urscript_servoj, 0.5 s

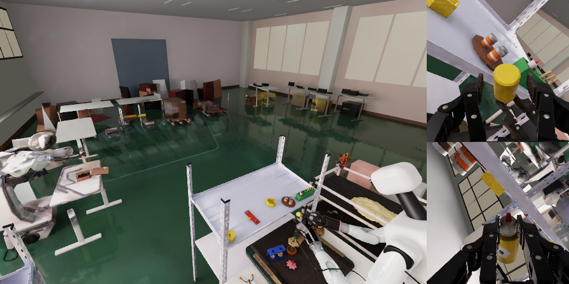R joints 42 -65 -60 62 45 -36 31, 561 -7 302, 84 54 -2, -35 50 -79, 19. L joints -27 68 32 -78 -18 23 41, 547 48 333, 90 -43 3, -32 -62 72, 51. Camera -117 1122 1421, 79 -45 -42, -49 -87 0
servoj([0.7375, -1.1422, -1.0485, 1.0869, 0.7826, -0.6213, 0.5375]) # right
rq_move(204) # right
servoj([-0.4695, 1.1922, 0.5583, -1.3585, -0.3212, 0.3970, 0.7162]) # left
rq_move(122) # left

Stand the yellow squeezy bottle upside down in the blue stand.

rq_move(255) # right
servoj([-0.4986, 1.2111, 0.5622, -1.3412, -0.3167, 0.3777, 0.7179]) # left
rq_move(255) # left
